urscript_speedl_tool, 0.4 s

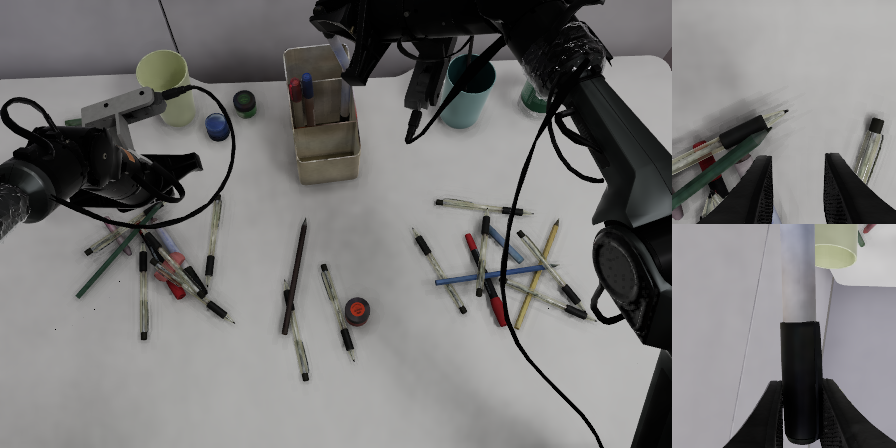R -9 554 483, -77 52 37, -31 19 -93, 14. L -236 758 368, 9 95 28, 95 -17 26, 22. Camera 838, 0 92 39, 100 0 0

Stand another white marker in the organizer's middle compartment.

speedl(in_tool([-0.007, -0.007, 0.028, -0.07, -0.11, 0.24]), a=5) # right
rq_move(255) # right
speedl(in_tool([-0.006, -0.019, 0.012, 0.12, -0.27, -0.30]), a=5) # left
rq_move(198) # left
